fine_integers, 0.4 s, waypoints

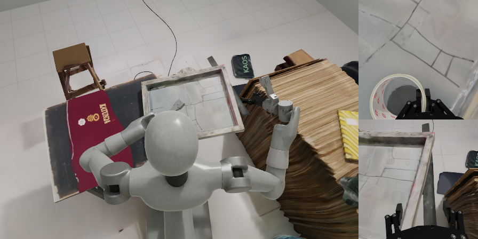R 457 -428 260, 74 31 -60, 38 -93 -1, 71. L 419 -39 94, 42 -49 -76, -73 -69 5, 7. Camera -192 3 1244, 48 -3 -88, -7 -100 0
45730,-42832,26045,-26081,-5017,-13075,7060,41869,-3912,9402,24776,-10431,8784,710

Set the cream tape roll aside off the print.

45730,-42832,26045,-26081,-5017,-13075,7060,42556,-2409,12278,24788,-10388,9027,0
